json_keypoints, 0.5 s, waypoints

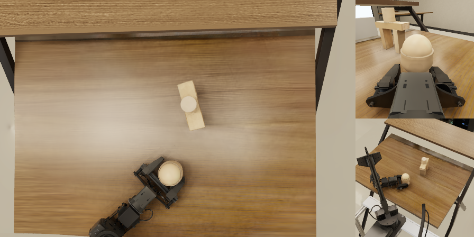R 255 74 14, 68 -72 -11, -73 -69 0, 48. Camera 349 -10 786, 2 8 -100, -2 -100 -8
{"arm": {"points": [172.5, 160.3, 27.0, 279.4, 97.2, 14.4, 229.7, 50.2, 14.3]}}

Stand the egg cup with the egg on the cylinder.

{"arm": {"points": [174.7, 157.5, 26.7, 265.7, 79.3, 14.1, 247.3, 61.9, 14.1]}}
